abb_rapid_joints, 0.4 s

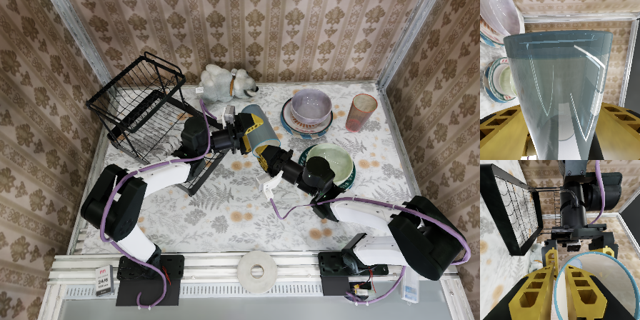R joints 40 73 23 51 -13 -90, 273 -31 230, 60 80 0, 1 -1 100, 13. L joints -32 94 49 46 43 -91, 325 -30 264, 26 -97 1, 1 1 100, 75. Camera -162 8 948, 50 2 -87, -1 -100 -3
T_ROB_R: MoveAbsJ [40.0,72.8,22.9,50.8,-13.1,-89.9], vmax, fine, tool0;
T_ROB_R: g_MoveTo 12.6;
T_ROB_L: MoveAbsJ [-31.6,93.9,49.4,46.3,43.5,-91.0], vmax, fine, tool0;
T_ROB_L: g_MoveTo 75.4;

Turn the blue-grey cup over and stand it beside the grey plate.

T_ROB_R: MoveAbsJ [40.0,73.4,23.4,49.3,-12.6,-90.4], vmax, fine, tool0;
T_ROB_R: g_MoveTo 0.0;
T_ROB_L: MoveAbsJ [-32.1,93.5,49.0,45.1,42.8,-89.8], vmax, fine, tool0;
T_ROB_L: g_MoveTo 96.5;
